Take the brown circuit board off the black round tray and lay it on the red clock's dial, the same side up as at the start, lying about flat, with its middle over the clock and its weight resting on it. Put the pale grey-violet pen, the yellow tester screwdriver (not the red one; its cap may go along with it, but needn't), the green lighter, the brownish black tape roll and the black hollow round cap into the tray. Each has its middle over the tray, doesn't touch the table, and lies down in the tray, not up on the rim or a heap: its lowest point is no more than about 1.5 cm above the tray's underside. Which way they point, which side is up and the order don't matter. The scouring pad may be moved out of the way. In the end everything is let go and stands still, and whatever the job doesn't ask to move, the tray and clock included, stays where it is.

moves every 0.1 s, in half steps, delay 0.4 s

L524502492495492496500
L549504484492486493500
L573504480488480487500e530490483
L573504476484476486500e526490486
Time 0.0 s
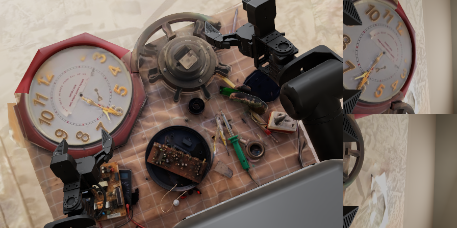C580 R531683356457554573585498552108e595650233 L436722281482560578597497524108e469645156

L553498490490488492500
L548500490491484490500
L549502482485476488500e528500504
L568502482483474483500e531500509
L561500486484474486500
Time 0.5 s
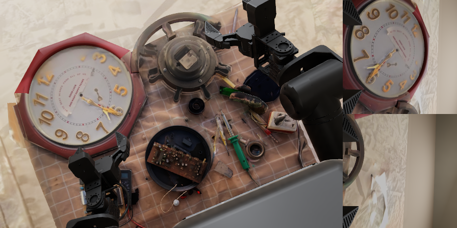C580 R531683356457554573585498552108e595650233 L448723277475569568591493540108e476644154

L562500489485472484500
L561500486483472483500e508508518
L555500488484474486500e491512518
L555500490486476486500
L561502486484474486500
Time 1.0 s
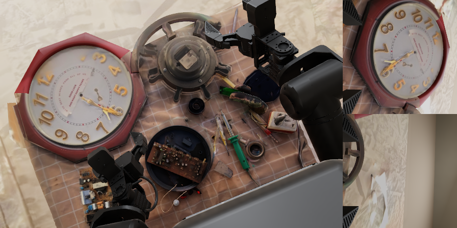C580 R531683356457554573585498552108e595650233 L460724272470581551578491561108e485644157

L562502487484472486500e492516529
L565502490486476486500e487518529
L557502489487482489500
L548502492490486492500
L539502493492488493500e493510519
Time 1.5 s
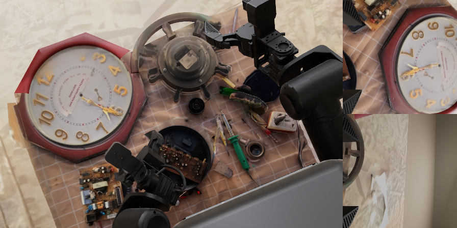C580 R531683356457554573585498552108e595650233 L474725267471591529558493581108e487646162

L532502495494492493500e488508515
L523500496497494497500
L520500497
L521500495497496497500e481508510
L518502492495496496500e472510513
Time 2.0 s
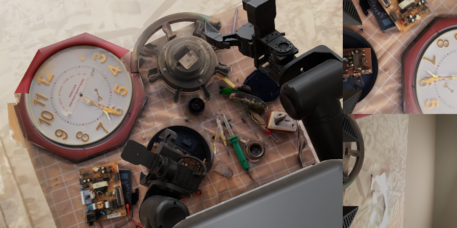C580 R531683356457554573585498552108e595650233 L486725263475596514543498590108e486649167

L513500500498498499500
L515500499498496499500
L514500497e485506512
L509500499e479506510
hold
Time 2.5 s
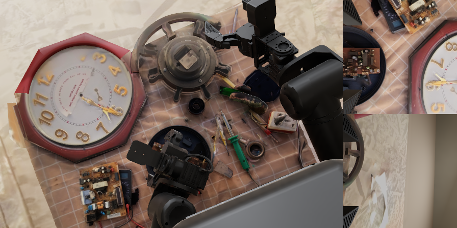C580 R531683356457554573585498552108e595650233 L491725262477597511539499592108e484650169

hold
hold
hold
hold
hold
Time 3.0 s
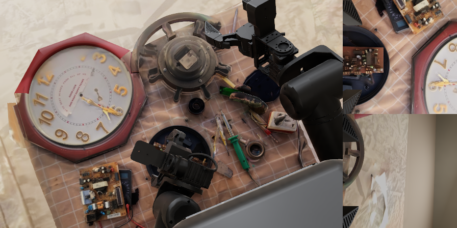C580 R531683356457554573585498552108e595650233 L493725262477597509538500593108e482651171

L497520503500500500477
L495540509500500500477
L494550511498500499480
L494550511500500500490e476512530
L493530506e468510522
L494526504
L502528505
L502530501
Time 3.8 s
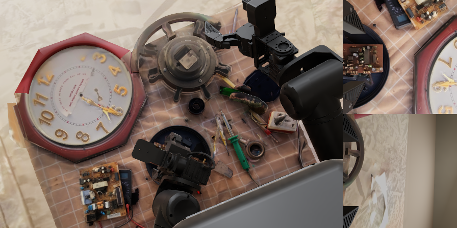C580 R531683356457554573585498552108e595650233 L493733263478597509538500593085e482652173

L501520503e480506518
L499516502e473506520
L497514503
L502514501
L500516500
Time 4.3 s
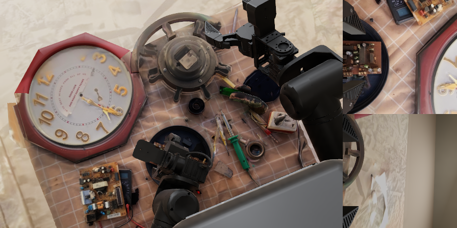C580 R531683356457554573585498552108e595650233 L492741264478597509538500592085e478653177

L501514503e486504516
L503514503e480504518
L499508504500500500473
L501502503500500500473
L499500502500500500479
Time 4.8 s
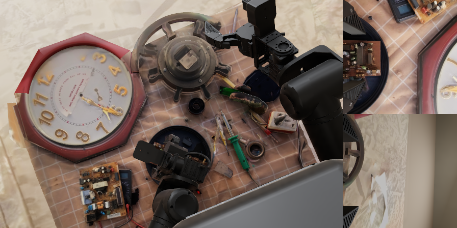C580 R531683356457554573585498552108e595650233 L492745263478597509538500592085e475654180

L499500502500500500487
L499500502500500500487
L500500500500500500487
R513520511496506499489 L500476500
R523538523492512499489 L497452501
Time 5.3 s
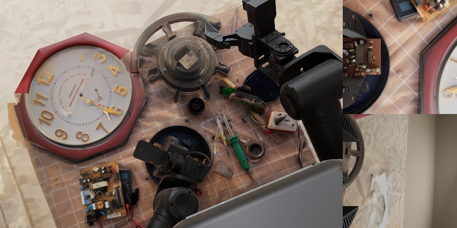C580 R531683356457554573585498552108e595650233 L492746264478597509538500593072e473654182

R531548531487516500477e497502533 L486440508
R531546531485520499481e498502540 L476438513
R531542531489518496488 L471442515
R522536527488516498483 L455458524502496501490
R523536523485518499487 L440474529
R523532525487520500490e489500541 L429480531502496501490
R521532525487520500485e497498544 L427486531
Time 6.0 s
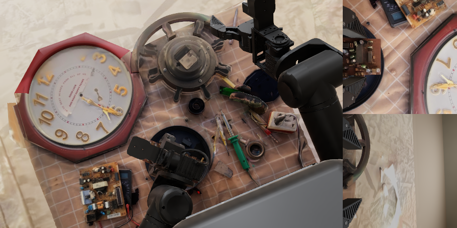C580 R537693362467561572591501541086e593650239 L489734265478597508538501592072e468654180

R523534525488518498488 L429492531502496501490
R519532524487518500491 L426496533502494501490
R512518515492512499500 L454498521
R512516515492512499487e505494534 L454498521
R517528517487516500488e506492543 L446500525500498500490
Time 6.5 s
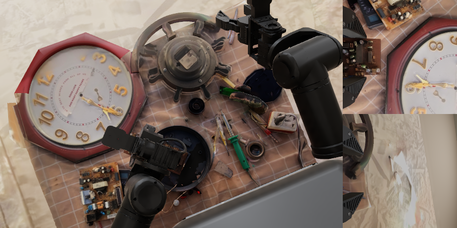C580 R544703368480570569597503525067e588651247 L474729271478597508536500593072e460654182

R525532524486518497491 L423496531501494503490
R511516517494510500500 L454496521
R507518515494510500500 L455498520502496501490
R517532517488516498500e496488541 L444500524
R520534522485520499500e494484551 L423498531501494503490
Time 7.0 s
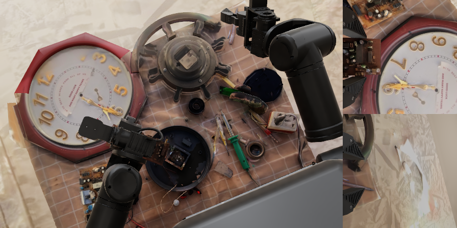C580 R548710371490577563599504511052e585650255 L460729277478597507533500594072e454653186

R515518518494510498500 L454496521
R511524517494510500500 L457498518
R517540517488516498500 L445500522500496500490
R520544520485520499500e484476556 L423496531502492501490
R507524515493512502500e503482539 L454496521
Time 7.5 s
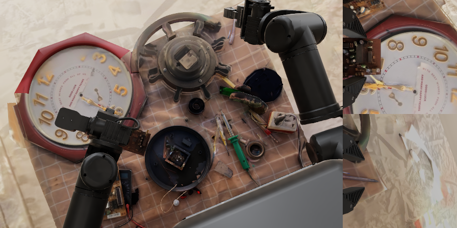C580 R552717375499582557600503498051e582647264 L447729283477597507530500596072e448652191

R511530510494508498500 L453496519
R507546505491510497500 L444500524500498500490
R504554506490512498500 L423496531499494502490
R497530508496508501500 L455496520
R497508503 L455498520
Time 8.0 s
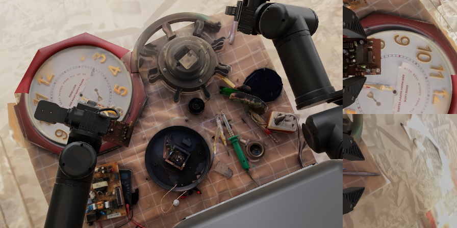C580 R556726379505587550599502486051e579644273 L435729288477597507527500596072e443651195

R497498501e516494510 L444504524502498501490
Re520494509 L423500529501494503490
R506502500 L433516527
R499502497 L445528522
R496500499 L458530516500496500490
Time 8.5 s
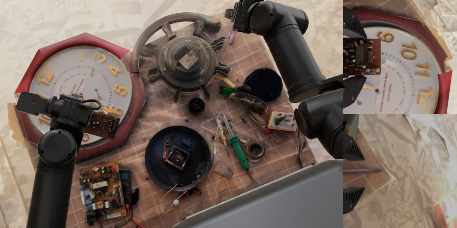C580 R556734380509589545598501479051e574641279 L423729293477597506525500597072e439648202

L471526515
L484514509
Re516494510 L495516502
Re516494510 L501520503
R504500499 L504522501
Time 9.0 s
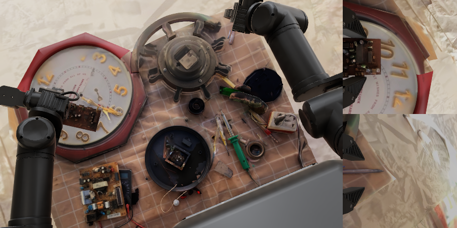C580 R556734380509589545598500479051e576640279 L408735299476597505522500598072e436645210

L501516503
L501514504
L501514504
L501514503
Re512494509 L501514503
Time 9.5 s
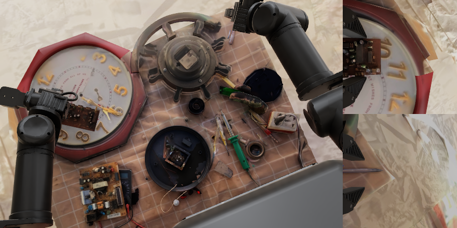C580 R557733380510589545598500479051e578640280 L406739299476597505521500598072e436645214

Re510494508 L501508503
R504500501 L501502503
hold
hold
hold
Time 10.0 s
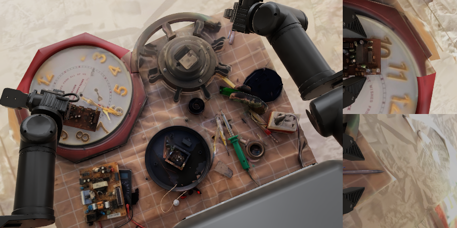C580 R556734379509589545598500479051e580639281 L406743299476597505521500598072e437644216

hold
hold
hold
hold
R492520497500500500471 L502500501500500500517
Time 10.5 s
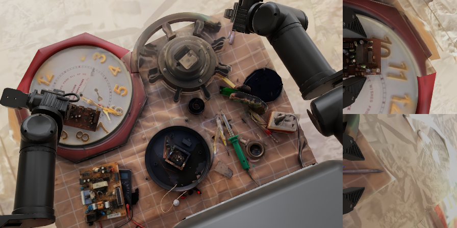C580 R556734379509589545598500479051e580639281 L406743299476597505521500598072e437644216

R484540492500498500471 L502498501500500500517
R483552489498498499478 L500496500500500500514
R491552495498498499491 L499494497500500500506
R496530499498500499475 L499478496
R496510499500500500477 L498462493
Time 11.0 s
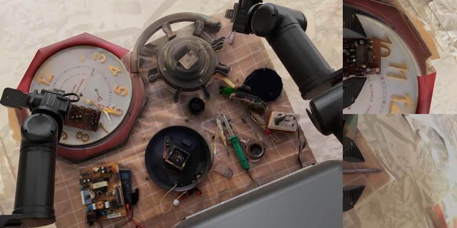C580 R556736380510589545598500479037e579638282 L406743300476597505522500598077e437644216

R495500502502500501485 L491444488500500500509
R496500499500498500493 L488436481500500500509
R497502497499498502493 L488454481500498500508
R499502497500500500493 L489466477501500498515
L488470470499500497512
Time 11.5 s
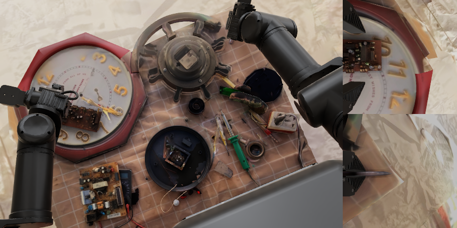C580 R555744379510589545598500479007e573636285 L407736300476597505522500598088e436645213

Re508494507 L481470470499498502509
Re510494508 L489476479
R506498502 L494486483
L491490484
L491492484
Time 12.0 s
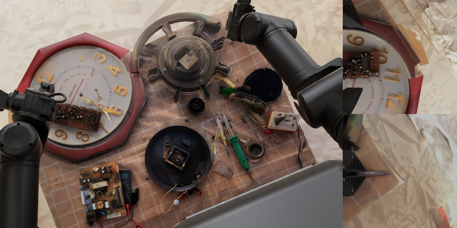C580 R554744378509589545598501479007e573636285 L404725295476597505522500598106e431644205

L491492484
L491492484
L491492484e482490485
L491492484e480488484
L496494488
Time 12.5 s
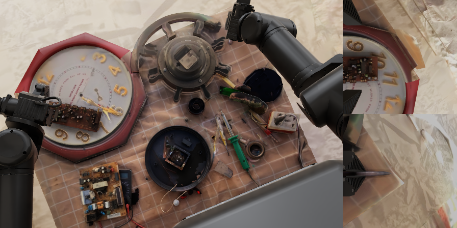C580 R554744378509589545598500480007e574636286 L402721291476597506521500598108e429643200

L501498492
L500502494
L498502493
L498502495
L498502495
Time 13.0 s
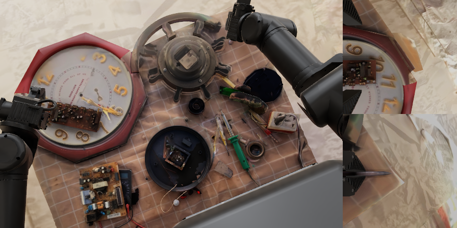C580 R554744378509589545598500480007e574636286 L401719289476597506521499598108e427642198

L499502496
hold
hold
hold
hold
R500478500
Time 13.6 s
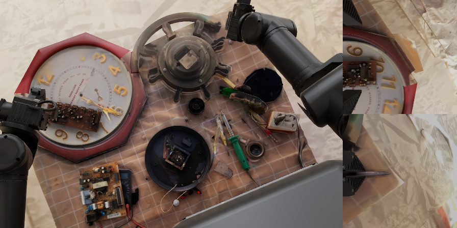C580 R554744378509589545598500480007e575636285 L401719289476597505521500598108e426642197

R500454500
R496424492499494502493
R494406483499488502493
R484414458502482501493
R472432430502478501493
R468468418500476500493
R474490426500478500493
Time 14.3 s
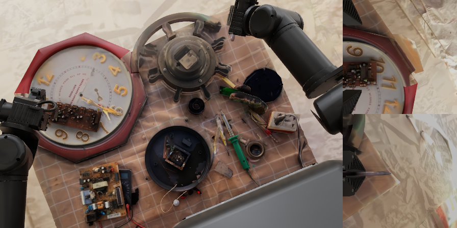C580 R554732377509589544598499482007e583638281 L401719288476597505521500598108e426642197

R476500427500480500493
R485502454500488500493
R486504452498488499493
R477500440498482499493
R472504426498478499493
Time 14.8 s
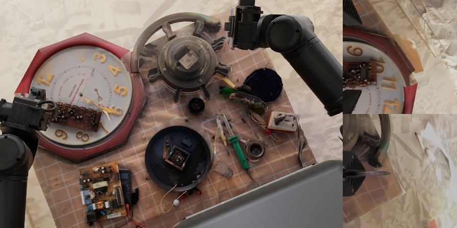C580 R547720362500589546600500500007e596643270 L401719288476597505521500598108e426642197

R483504453500486500493
R483504453500484500493
R476500442500480500493
R472504426498476499493
R483504453500484500493
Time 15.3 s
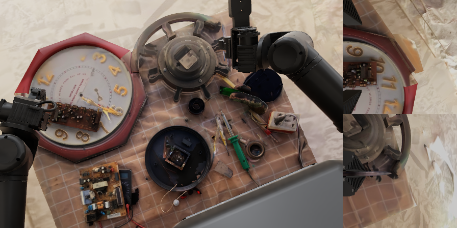C580 R542720349494589545599500513007e602644263 L401719288476597505521500598108e426642197

R485504454500484500493
R478500443500478500493
R472502426498474499493e518498475
R472502426500474500493e516498474
R470502425499474502493
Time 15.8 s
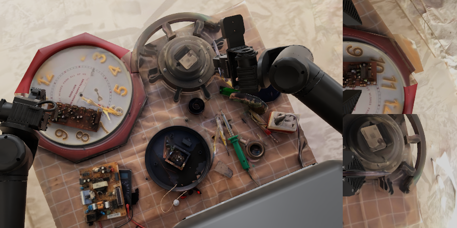C580 R537720336487589544596500528007e607643259 L401719288476597505521500598108e426642197

R474504426498474499493
R473502428499474497493
R471502428500474500493
R472502430499474502493
R475502429498474499493
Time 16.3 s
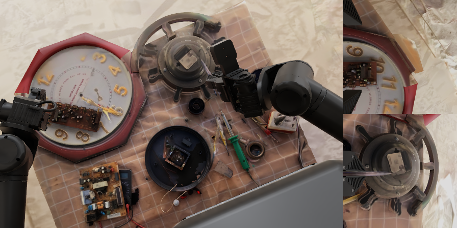C580 R530720320478589540588500548007e612642254 L401719288476597505521500598108e426642197

R473500428500474500493
R469500427500474500493
R471502428498474499493
R470500430498474499493
R472498432500474500493
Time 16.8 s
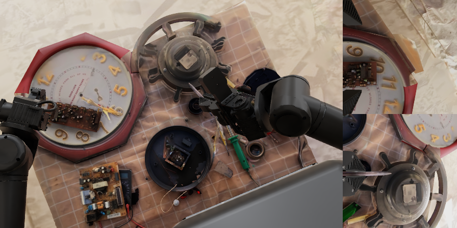C580 R523720303470589534575500567007e616640253 L401719288476597505521500598108e426642197

R480498455499484502493
R482498455500486500493e497504490
R478498445502482501493e493506489
R467500422497476501493
R483502449498484499493
